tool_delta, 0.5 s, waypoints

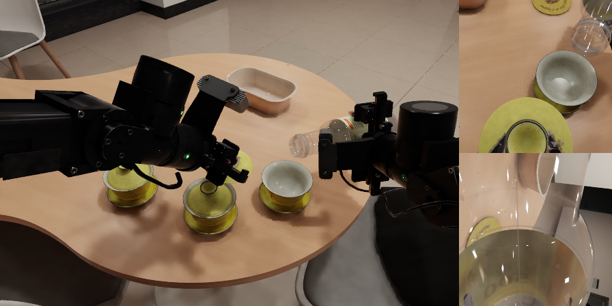R 217 382 473, -16 36 92, -7 -93 35, 63. L -12 357 388, 52 66 55, 74 -1 -68, 28. Camera 510, -1 67 74, 100 2 0

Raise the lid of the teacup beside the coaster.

R508514510504501462460 L500500500500500500488
